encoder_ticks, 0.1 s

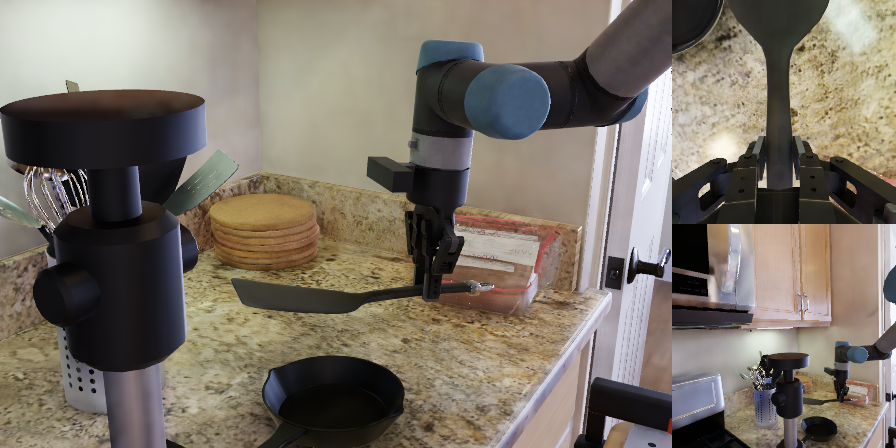R joints -216 -67 107 -128 -86 -86, 543 -211 86, 3 8 -100, 76 -65 -3, 23. Camera 157 606 465, 51 -80 -32, -84 -54 0
-415,1288,3261,588,1074,1068,23

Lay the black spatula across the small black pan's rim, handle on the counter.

-416,1303,3246,611,1093,782,0
